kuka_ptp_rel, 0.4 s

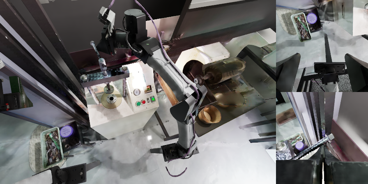R joints 27 124 131 -21 -44 -8, 474 59 357, 31 94 -17, 95 -32 -3, 0. L joints 12 86 109 -88 6 11, 270 356 311, 44 -1 -90, -1 -100 1, 87. Camera 52 -1 732, 43 -17 -89, -20 -98 10

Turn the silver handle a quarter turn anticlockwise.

R: PTP_REL {A1 0.08, A2 -0.20, A3 -0.42, A4 0.38, A5 0.25, A6 0.13}
